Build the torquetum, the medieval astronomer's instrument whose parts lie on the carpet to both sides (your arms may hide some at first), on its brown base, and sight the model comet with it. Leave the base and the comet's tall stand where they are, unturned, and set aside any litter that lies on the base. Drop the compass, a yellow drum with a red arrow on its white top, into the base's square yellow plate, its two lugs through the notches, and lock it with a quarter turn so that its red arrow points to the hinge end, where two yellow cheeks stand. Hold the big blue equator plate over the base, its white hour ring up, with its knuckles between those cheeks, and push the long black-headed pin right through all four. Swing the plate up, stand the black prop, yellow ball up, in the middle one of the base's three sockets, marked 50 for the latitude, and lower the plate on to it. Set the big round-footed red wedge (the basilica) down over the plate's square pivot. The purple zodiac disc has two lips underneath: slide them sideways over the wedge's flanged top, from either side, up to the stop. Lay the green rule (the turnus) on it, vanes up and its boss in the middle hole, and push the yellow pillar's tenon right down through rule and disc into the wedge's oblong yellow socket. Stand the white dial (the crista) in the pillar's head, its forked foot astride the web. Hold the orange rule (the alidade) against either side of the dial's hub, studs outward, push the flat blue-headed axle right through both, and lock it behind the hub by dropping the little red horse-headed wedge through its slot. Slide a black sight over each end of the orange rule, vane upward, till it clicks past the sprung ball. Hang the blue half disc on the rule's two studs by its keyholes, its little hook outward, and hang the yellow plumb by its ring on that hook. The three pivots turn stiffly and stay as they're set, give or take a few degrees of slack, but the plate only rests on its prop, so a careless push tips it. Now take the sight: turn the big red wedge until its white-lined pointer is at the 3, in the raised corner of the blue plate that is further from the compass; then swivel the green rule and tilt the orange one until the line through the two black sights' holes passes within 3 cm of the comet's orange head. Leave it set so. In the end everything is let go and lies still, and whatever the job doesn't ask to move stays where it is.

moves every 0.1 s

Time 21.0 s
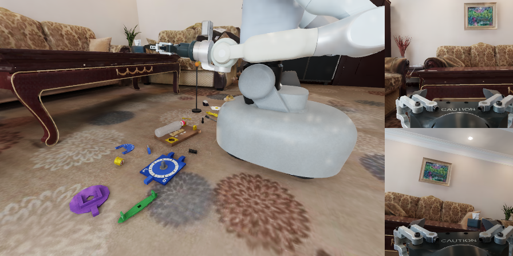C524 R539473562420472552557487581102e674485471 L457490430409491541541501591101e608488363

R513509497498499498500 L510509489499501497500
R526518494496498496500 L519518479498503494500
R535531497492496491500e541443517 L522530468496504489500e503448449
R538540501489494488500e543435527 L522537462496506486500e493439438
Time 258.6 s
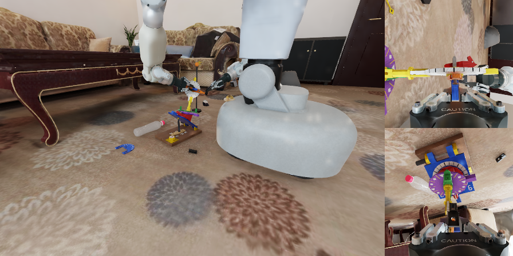C524 R524552522421539452545483412019e649460563 L505547508573538556525408529012e469449411

R495497497
R495496497
R497498497
R497498498
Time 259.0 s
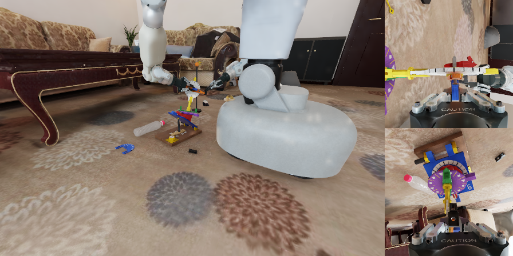C524 R522552521422540452545483412019e648461563 L505547508573538556525408529012e469449411

R496497498
R495497497
R493496497
R493496497
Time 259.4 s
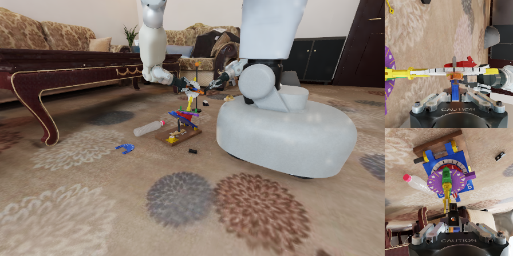C524 R521551521422540452545483413019e648462563 L505547508573538556525408529012e469449411

R492495497
R492495497
R493496497
R494496497
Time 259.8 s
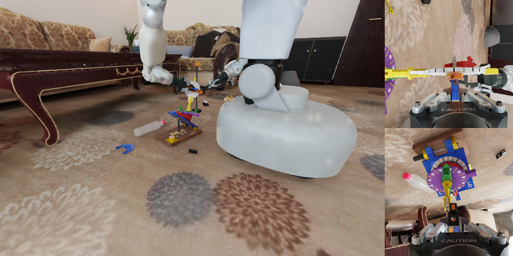C524 R519551520422540452545483412019e647462563 L505547508573538556525408529012e469449411

R494496498
R493495497
R500500500500500500490
R500500500
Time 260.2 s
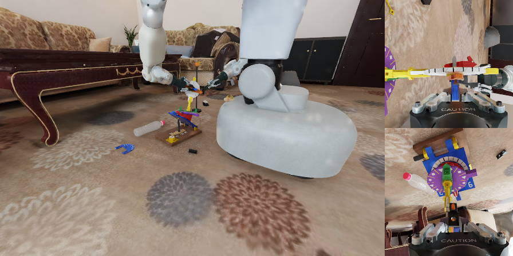C524 R518551520422541452545483412019e647463563 L504547508573538556526408529012e469449411

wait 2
R500500499501501502490
R500500499503502505490
R499499498503502505490
R498499498502502504490
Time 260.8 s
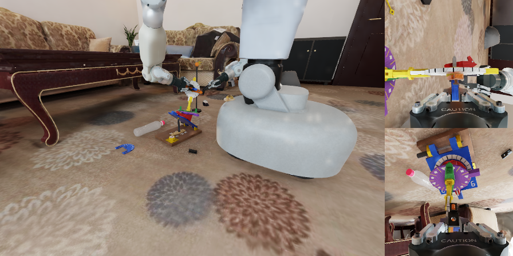C524 R518551520419538455544488411019e648463563 L504547508573538556526408529012e469449411

R496498497
R500500500500500500490
hold
hold
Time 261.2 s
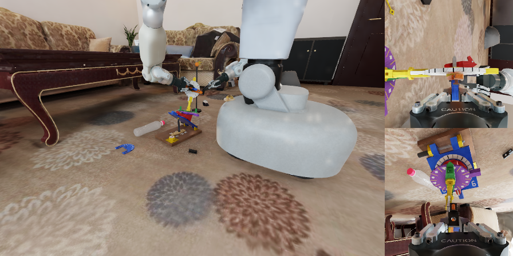C524 R518551520419538455544489411019e648463562 L504547508573538556526408529012e469449411

hold
hold
R499499499498500501490
R498498499496499501490
R497498499
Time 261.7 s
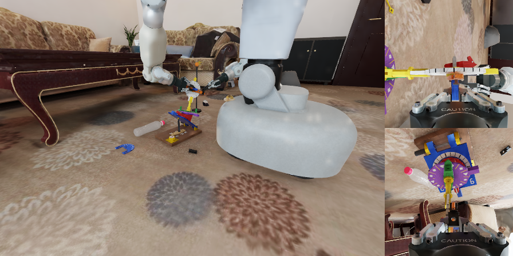C524 R518550519419536453545486412019e647464562 L505548508573538556525408529012e469449411

R497498500
R495497499
R494497498
R495497498
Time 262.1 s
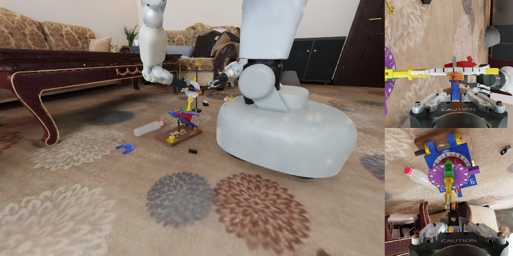C524 R517550519420537453545486412019e647464562 L505547508573538556526408529012e469449411

R497497498
R497497498
R497497498
R497497498
R497497498
R497497498
R497497498
R497496498
R496496498
R496496498
R497496498
R497496498
R497496498
R497496498
R497496498
R497496498
R497496498
R497496498 L501500500500500499518
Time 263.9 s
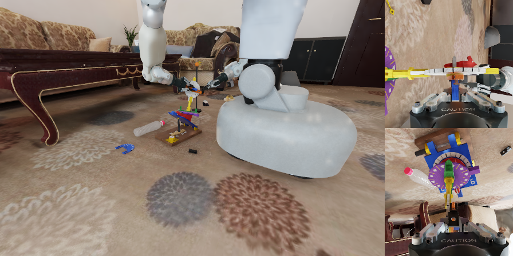C524 R517550519420537453545486412019e647464562 L505547508573538556525408529013e469449411

R497496498 L501500500500500499518
R497496498 L500500500500500500515
L497501498500499501505
L497501498
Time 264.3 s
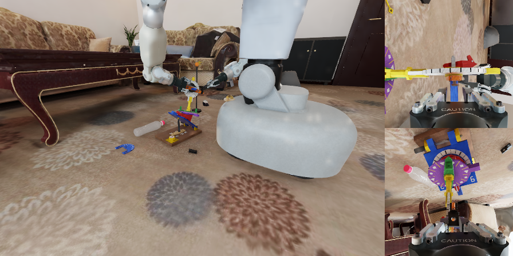C524 R516549519419536453545486412019e646465562 L505547508573538556525408529029e469449411

hold
hold
L490495493
L481490485
L473491475503504507500e496474498
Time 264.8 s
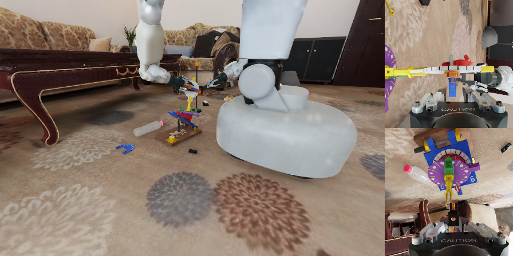C524 R516549519419536453545486412019e646465562 L501544504573538556527408527029e468445409

L472494468506508513500e496471496
L480507465511515523500
L490520462516521531500
L498526461517526531494
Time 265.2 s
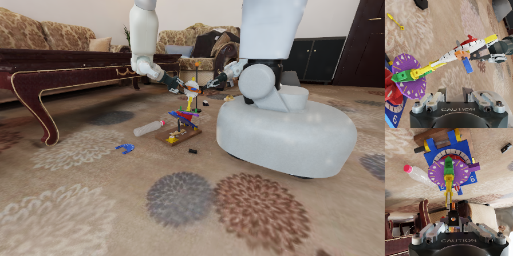C524 R516549519419536453545486412019e646465562 L493550489569555547563422498029e467435406

L498529460516527530494
L499533460515529528500
L501534459514531526500e500496490
L501536460512533525500e500500494
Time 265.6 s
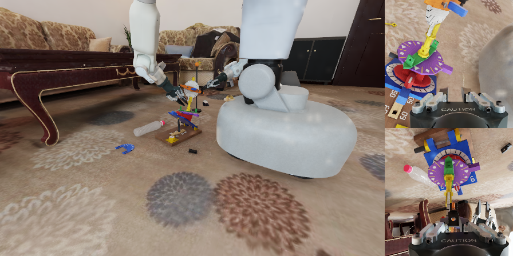C524 R516549519419536453545486412019e646465562 L491562474561573533578455456024e466432403

L502536462512534523500
L504537461511537521500
L504538460509538519500
L504539461507539517500
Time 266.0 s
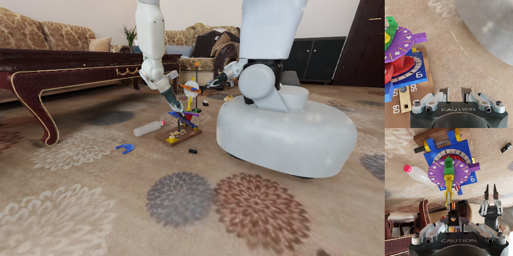C524 R516549519419536453545486412019e646465562 L489581455544588514544492410024e467432407

L506541461505540516500e501514512
L508541463504542513500e502520514
L509541467503541511500
L509537475501533508500
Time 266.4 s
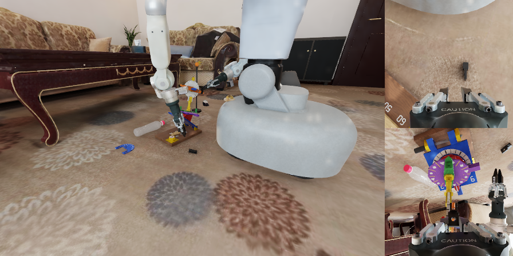C524 R516549519419536453545486412019e646465562 L490598441529596497485501401024e468439415

L510533479499524505500
L505519490499512503500
L502506497e500506498
Le499502494
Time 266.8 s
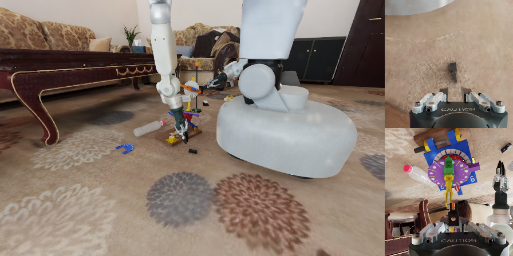C524 R516549519419536453545486412019e646465562 L492604437524597491469499405024e469444419

hold
hold
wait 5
L502504499501498503500
L504508498502496507500
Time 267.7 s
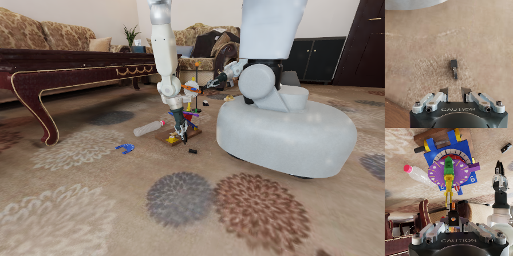C524 R516549519419536453545486412019e646465562 L491605437521597493471499404024e469444418

L511509496502495509500
L513508496502495510500
L514508496503494509500
L513509496503494509500
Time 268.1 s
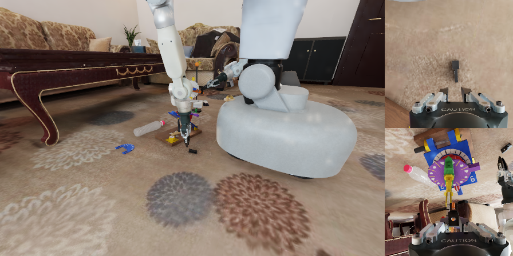C524 R516549519419536453545486412019e646465562 L493609436504600499480500402024e469448416

L512511495502496506500
L512510498
L506509498
L502507500
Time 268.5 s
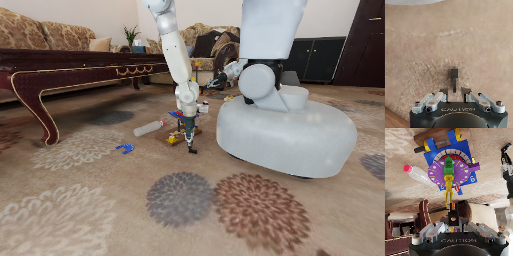C524 R516549519419536453545486412019e646465562 L497613434501600500482500402024e470453415

L502505500500500501500
L501506501
L501507501e502508497
L501507501e502508496
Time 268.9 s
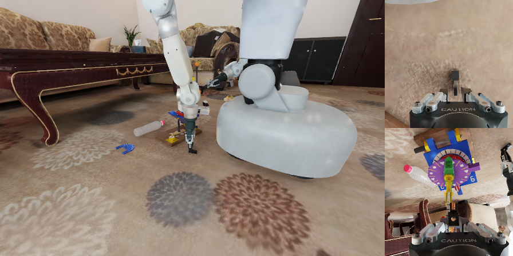C524 R516549519419536453545486412019e646465562 L497615435500600501482501402024e471455415

L501505499
L500502499
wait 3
L500501500
L499502500
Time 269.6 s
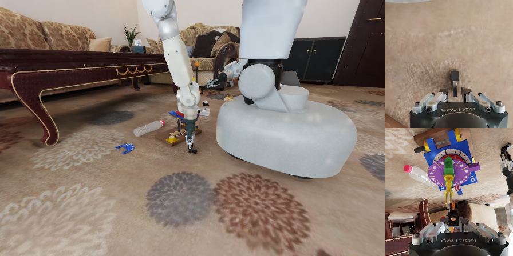C524 R516549519419536453545486412019e646465562 L497617435500600500482500402024e471457415

L500503500
L500503500
L501502501
hold
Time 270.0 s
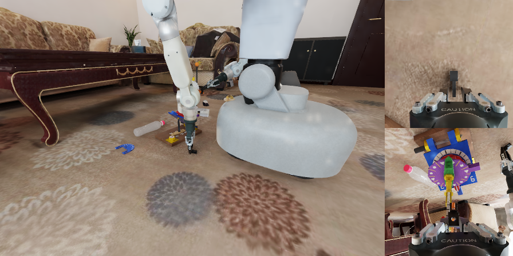C524 R516549519419536453545486412019e646465562 L497618434500600500482500402024e472457415

L501500502
hold
hold
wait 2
L500500500500499500476
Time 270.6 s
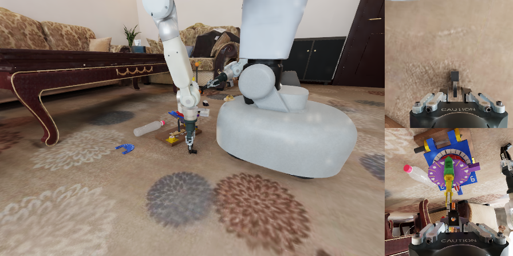C524 R516549519419536453545486412019e646465562 L497618435500600500482500402019e472457415

L500500500500499500476
L500500499500500501486
L500500499500500501495
L501500499500500500495
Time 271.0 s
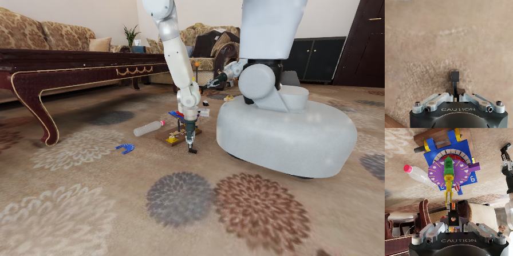C524 R516549519419536453545486412019e646465562 L497618435500600500483500401005e471457415

L501500499500500500495
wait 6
L498488504503503501495
L496476509505506503495
L491462521511512508495
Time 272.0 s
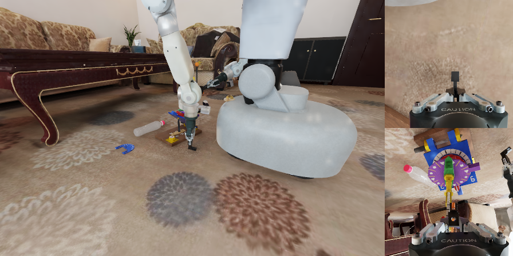C524 R516549519419536453545486412019e646465562 L496611438495600507475506403005e470452414

L491453530516517511495
L493450530515518512495
L492449532515517513495e495470494
L491449536514517514495e496474494
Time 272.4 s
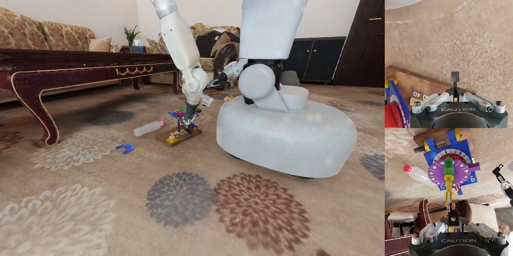C524 R516549519419536453545486412019e646465562 L491591452482593533448520417005e468440413

L489451533513515515495
L490451537513516516495
L490452535512515517495e497497449
L487451537513512518495e499501453
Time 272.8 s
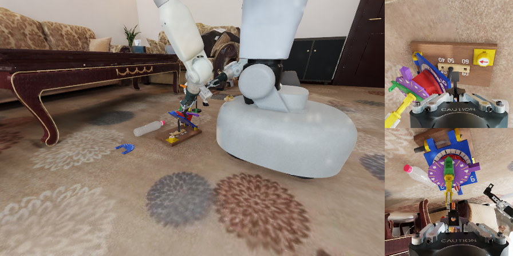C524 R516549519419536453545486412019e646465562 L487573464472580553427518434005e467435403

L488452539513512519495
L490454539512511520495
L489453540511511522495e501504495
L490455540511510523495
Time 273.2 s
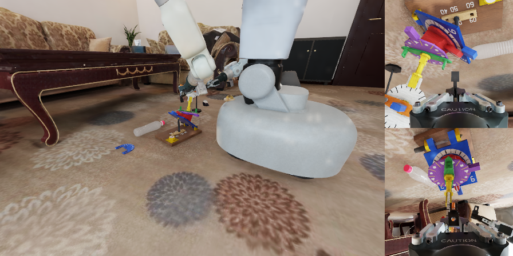C524 R516549519419536453545486412019e646465562 L483553481462558572413503451005e467436396

L489456540511509524495
L492458542511509527495e502521502
L491460542511507529495e504531493
L492476531509503522495
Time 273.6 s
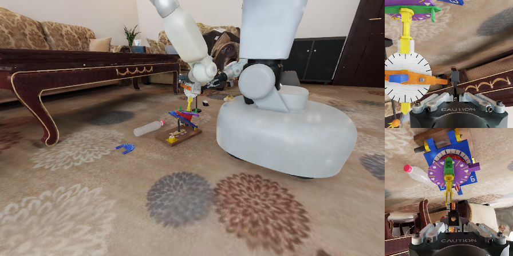C524 R516549519419536453545486412019e646465562 L480534499455525586412473462005e468444399

L498488527506502516495
L500496515503501508495e504519498
L499499506e503511489
L495500499
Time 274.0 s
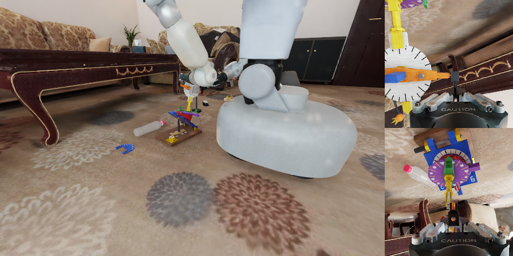C524 R516549519419536453545486412019e646465562 L480533504454517587414466462005e469451400

L497498502
L498498502
L497498501
L498499501
L498499501
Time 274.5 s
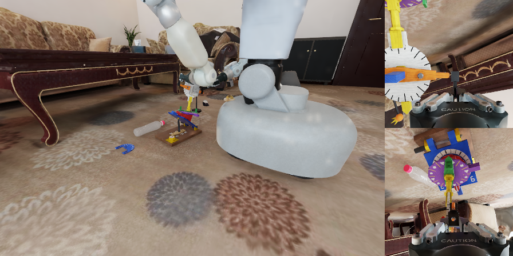C524 R516549519419536453545486412019e646465562 L480532504454517587414466462005e469451400

hold
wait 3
L500500500498499500495
L500501500497499499495
L503499502498499498495e502504485
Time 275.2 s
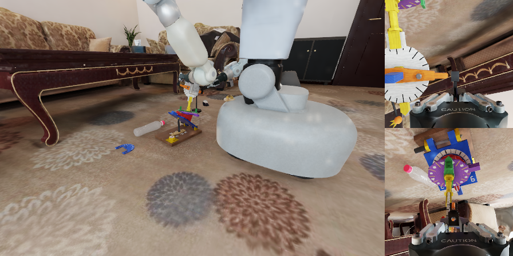C524 R516549519419536453545486412019e646465562 L479532505453519586415465462005e469450399

L501501500497499498495e502506482
L501502498497498498495
L501502499497498498495
L502501500497499498495
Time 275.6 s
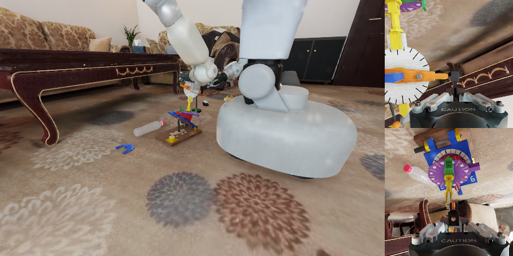C524 R516549519419536453545486412019e646465562 L479533505452524584415465461005e469451396

L501500501497499498495e500499494
L501500500497499498495e501500493
L501502498497498498495
L502503499496499498495
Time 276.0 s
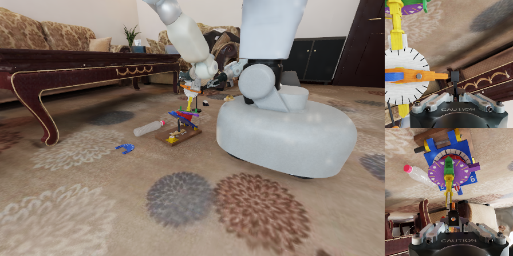C524 R516549519419536453545486412019e646465562 L479533505451528582415466461005e469450394

L501501500496499498495
L502499501498499499495
L503500501498499499495
L503502500
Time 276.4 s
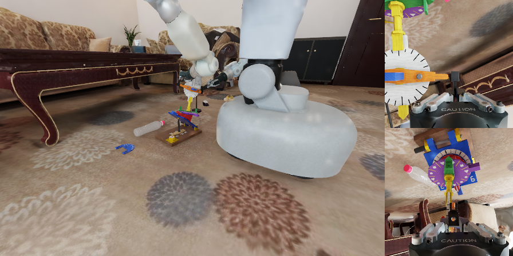C524 R516549519419536453545486412019e646465562 L479533505450532581415465461005e469449395

L503500500
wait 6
L501501501
L502501501
L503502501
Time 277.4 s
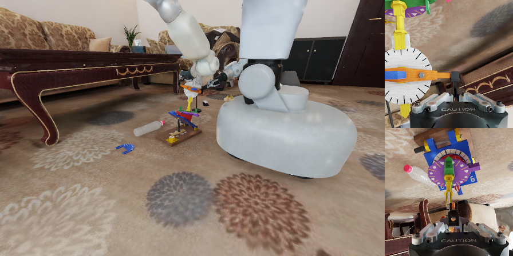C524 R516549519419536453545486412019e646465562 L480533505450532580415465461005e469449396

L504502501500499500495
L505503501
L505503502
L506503502
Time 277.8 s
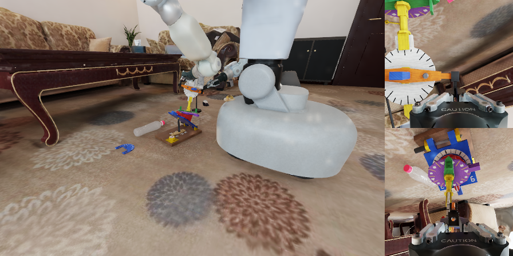C524 R516549519419536453545486412019e646465562 L482534506449532580415465460005e469451397

L506503503e503511498
L505503503e503511495
L505503502
L505503502
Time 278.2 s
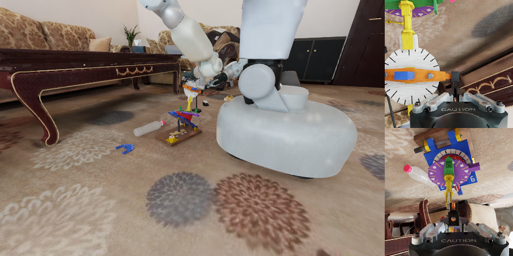C524 R516549519419536453545486412019e646465562 L483535507449532580415465460005e470454397

L504503502
L504502502
L504502502
L506503502e503511497
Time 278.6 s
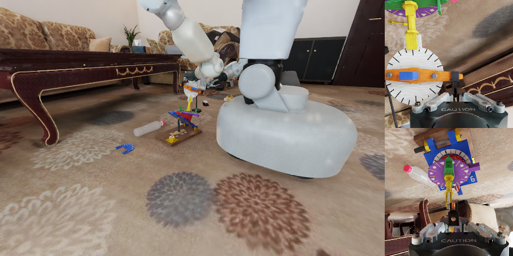C524 R516549519419536453545486412019e646465562 L485535507449532580415465460005e470455397

L505503502e504512495
L502503501
L502502501
L503502500
